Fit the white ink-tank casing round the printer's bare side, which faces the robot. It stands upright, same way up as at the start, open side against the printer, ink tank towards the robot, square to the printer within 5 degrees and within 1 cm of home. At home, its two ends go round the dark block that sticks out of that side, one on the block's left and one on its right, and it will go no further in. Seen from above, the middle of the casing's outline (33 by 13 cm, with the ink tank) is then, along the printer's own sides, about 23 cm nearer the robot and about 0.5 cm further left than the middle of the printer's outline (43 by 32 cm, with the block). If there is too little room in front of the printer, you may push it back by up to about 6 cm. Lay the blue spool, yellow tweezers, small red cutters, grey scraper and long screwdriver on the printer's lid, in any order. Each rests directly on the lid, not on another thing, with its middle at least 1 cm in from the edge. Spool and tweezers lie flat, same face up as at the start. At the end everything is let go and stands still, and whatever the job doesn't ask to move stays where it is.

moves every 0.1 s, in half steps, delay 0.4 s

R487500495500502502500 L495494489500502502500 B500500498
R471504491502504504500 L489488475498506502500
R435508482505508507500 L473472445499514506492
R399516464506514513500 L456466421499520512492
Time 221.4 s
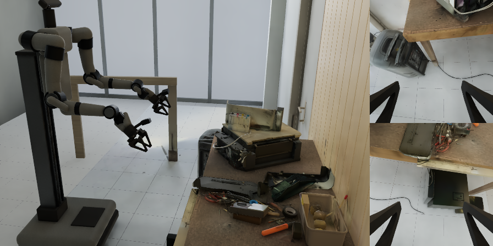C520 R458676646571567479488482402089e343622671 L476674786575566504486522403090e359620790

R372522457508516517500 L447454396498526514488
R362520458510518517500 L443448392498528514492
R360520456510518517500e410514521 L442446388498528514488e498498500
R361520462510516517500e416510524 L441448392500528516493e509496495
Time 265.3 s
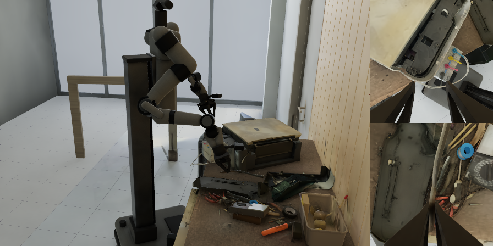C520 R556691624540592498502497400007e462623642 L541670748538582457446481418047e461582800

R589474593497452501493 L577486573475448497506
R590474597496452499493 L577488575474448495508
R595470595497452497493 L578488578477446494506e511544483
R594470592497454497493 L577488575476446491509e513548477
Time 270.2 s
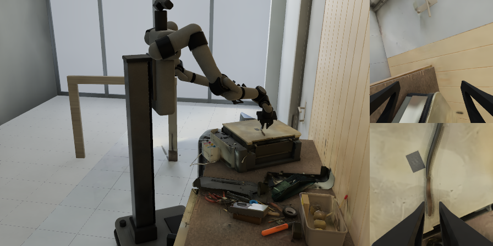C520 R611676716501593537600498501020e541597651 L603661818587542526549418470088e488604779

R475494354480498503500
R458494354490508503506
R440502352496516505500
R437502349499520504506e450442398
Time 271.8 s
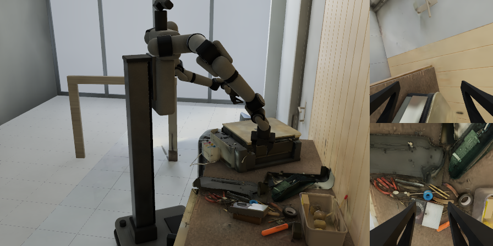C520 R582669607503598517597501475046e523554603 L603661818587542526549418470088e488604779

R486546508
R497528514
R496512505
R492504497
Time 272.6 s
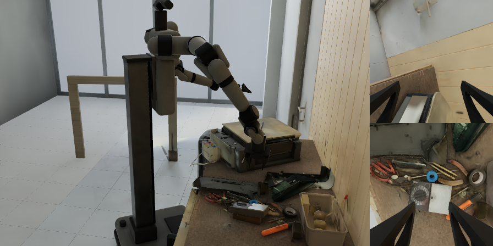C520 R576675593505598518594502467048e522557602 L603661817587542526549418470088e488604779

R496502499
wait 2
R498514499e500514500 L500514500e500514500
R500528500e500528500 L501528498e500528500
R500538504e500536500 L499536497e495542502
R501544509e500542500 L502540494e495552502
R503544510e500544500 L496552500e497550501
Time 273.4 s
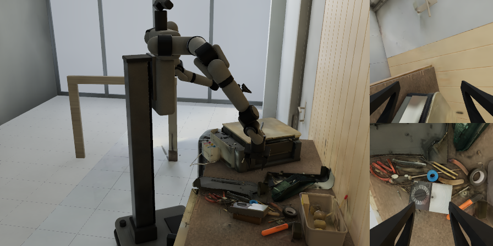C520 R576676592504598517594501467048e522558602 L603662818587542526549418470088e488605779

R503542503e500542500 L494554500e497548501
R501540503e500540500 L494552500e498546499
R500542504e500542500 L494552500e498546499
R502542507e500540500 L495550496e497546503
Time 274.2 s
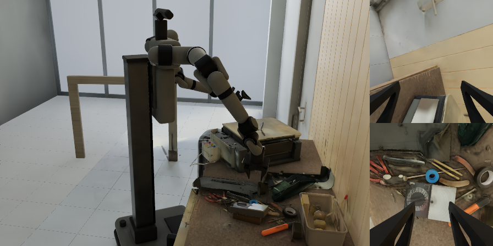C520 R575689592504598517594502467048e522571602 L603674818587541526548417470088e488617779

R502542505e500542500 L497548503e498544499
R504540506e500542500 L498544499e497546503
R502530505e500532500 L500534496e494538504
R503520503e500520500 L500524496e497526501
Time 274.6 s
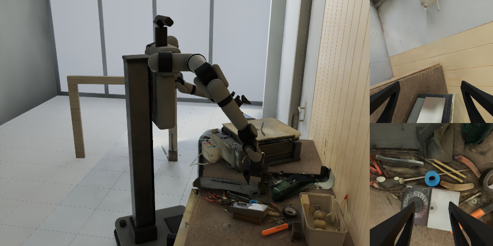C520 R575697592504598517595502467048e522578602 L603682818587541527548418469088e488625779

R502508505e500510500 L496514500e497514501
R502506505e500506500 L496512500e497512503
R502506505e500508500 L497512501e497512503
R502508505e500508500 L496514500e497514503
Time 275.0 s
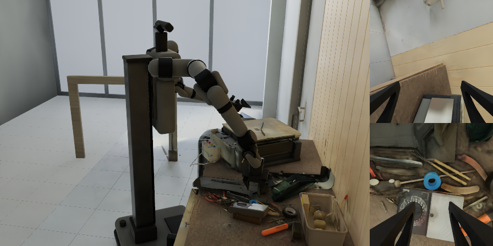C520 R575702592504598517594502467048e522583602 L603687817587541526548418470088e488630779

R502508507e500508500 L499512497e496516505
R500510506e500508500 L499512497e493516506
R503508503e500510500 L496514499e497516503
R505506504e500508500 L496512500e497510501
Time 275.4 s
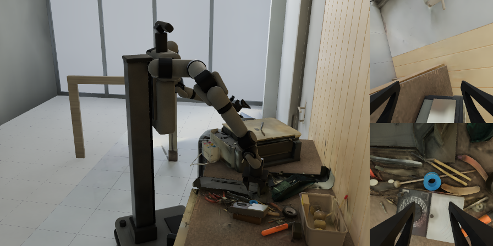C520 R576702592504598517594502467048e522584602 L603688818587542527549418470088e488631779

R500508504e500508500 L496512499e499510502
R500508506e500508500 L498512499e499510502
R502508505e500508500 L497514501e497512501
R502510505e500510500 L497512501e497514503
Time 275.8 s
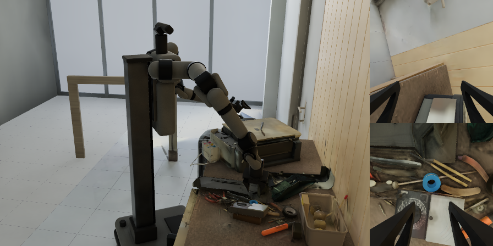C520 R576704592504598517595502468048e522585602 L603689817588541526547417470088e488632779

R502508505e500508500 L499510497e494514504
R502508507e500508500 L498512495e493516506
R502508505e500508500 L497514497e493518508
R503510503e500510500 L496516499e496516505
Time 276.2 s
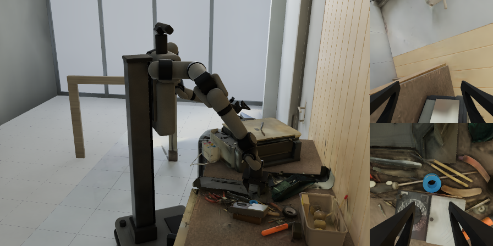C520 R576705592504598517594501467048e522586602 L603690818587541527548418470088e488633779

R500508504e500508500 L495516502e497512501
R502506507e500506500 L497512501e497512501
R502504505e500504500 L497510501e497510503
R502502505e500504500 L497508497e496508505
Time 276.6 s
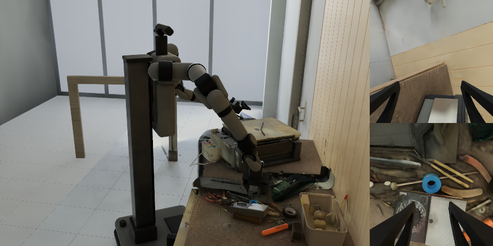C520 R575706592504598517595502468048e522587602 L603691817588541526548417470088e488634779

R502502507e500502500 L497506497e496508505
R502504507e500504500 L499506497e496508505
R501504503e500504500 L500506496e497510503
R501502503 L499506497
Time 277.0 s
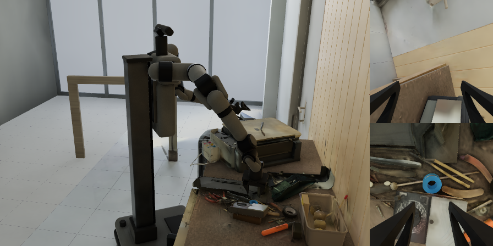C520 R575706592504598517595502468048e522587602 L603691818587541527548418470088e488634779

R501502503 L497506497
L498504499
hold
hold
hold
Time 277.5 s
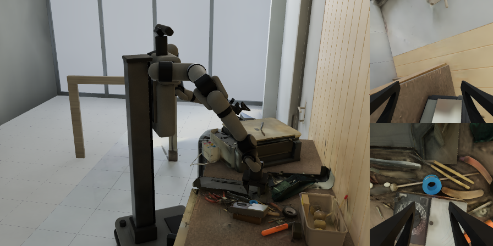C520 R576706592504598517595502468048e522588602 L603692817587542526548418470088e488634778

hold
R501512503
R504524508
R500548511
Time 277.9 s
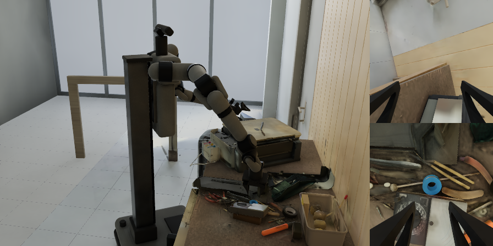C520 R576706592504598517595502468048e522589602 L603692818587542527548418470088e488634778

R496564511
R491562514
R490550511
R494532504
R498520499
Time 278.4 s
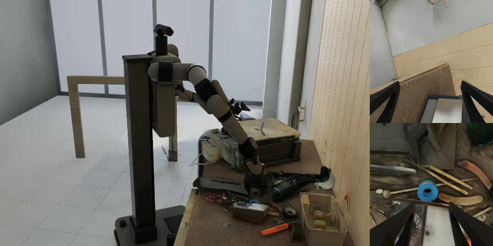C520 R578713594506598517594500467048e522594603 L603692818587542527548418470088e488634778

R496510499499500502460
R494506498499500502460
R495504496497500501463
R495504496497500501464
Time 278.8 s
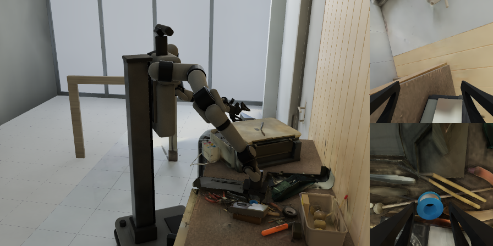C520 R578720596505598518594501467048e521602603 L603692818587542527548418470088e488634778

R495502496499500502464
R496502494
R496502499
R494502498
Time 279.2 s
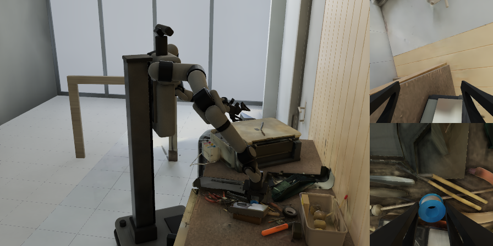C520 R578720596505598518594501467037e521603604 L603692818587542527548418470088e488634778

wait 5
R500490500
R500476500
R503438497495500496490
R509410493488500493490
R525380501483496489490
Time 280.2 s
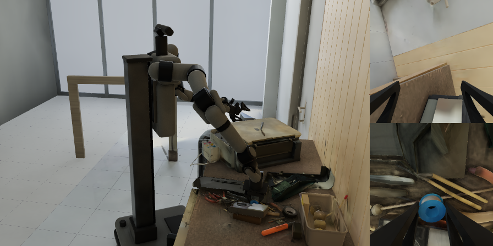C520 R577720596505598518594501467037e521600603 L603692818587542527548418470088e488634778

R532368516481494487490
R536382558490486488490
R534404581496482494490
R538432606500478496490
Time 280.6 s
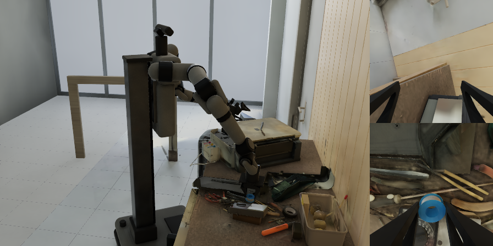C520 R574707597504599512595500468037e522587603 L603692818587542527548418470088e488634778

R539448619499476497490
R548460629501476496490
R550472636503476497490
R542482639503476497490
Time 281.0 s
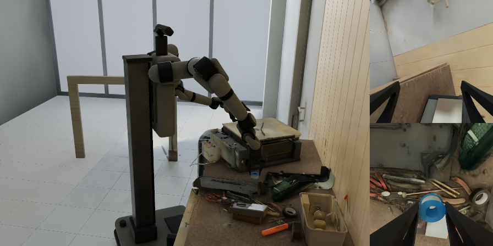C520 R579688613506599509598496479037e522572604 L603692818587542527549418470088e488634778

R540482640505476498490
R541480639505478498490
R544480636503480497490
R542480641505478498490
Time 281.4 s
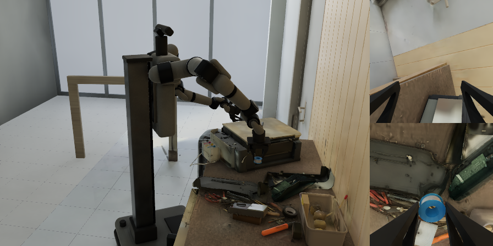C520 R587682638505600508600496496037e524578604 L603692818587542527549418470088e488634778

R542476646507476498490
R532476644505476498490
R518476647503476497490
R496476650505476498490
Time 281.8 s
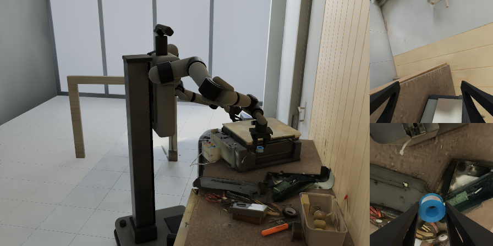C520 R594679664503599510599496513037e529595609 L603692818587542527549418470088e488634778

R480476646506476496490
R464480638503476497490
R456484635503478497490
R458482632503478497490
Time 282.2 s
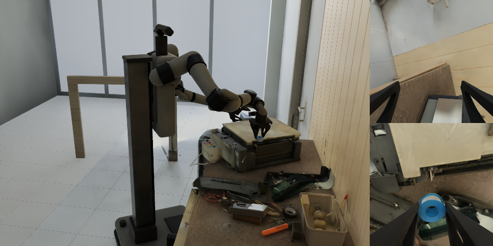C520 R596677692500599512596497529037e537608621 L603692818587542527549418470088e488634778

R457482627503478497490
R469496602501482496490
R478512577501488496490
R491528541501494498490
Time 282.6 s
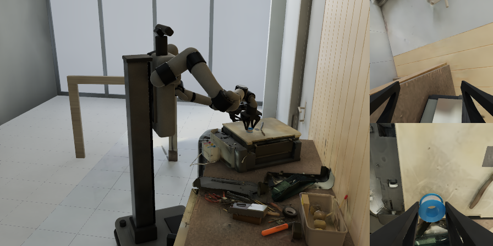C520 R586676717498599512590497544037e543612636 L603692818587542527549418470088e488634778

R499532519e502506518
R504526508e502500507
R498518506
R501504509
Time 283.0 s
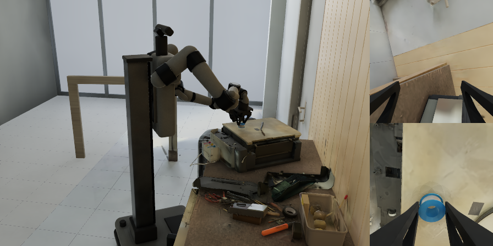C520 R580679733496599512585497553037e546615647 L603692818587542527549418470088e488634778

R502502505
R502502505
R502502505
R501502503
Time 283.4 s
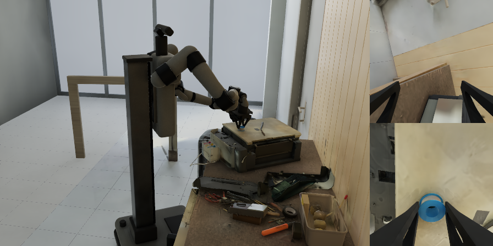C520 R581682733498599512585496552037e546616648 L603692818587542527549418470088e488634778

hold
hold
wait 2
R500502500500500500514
R500502500500500500514
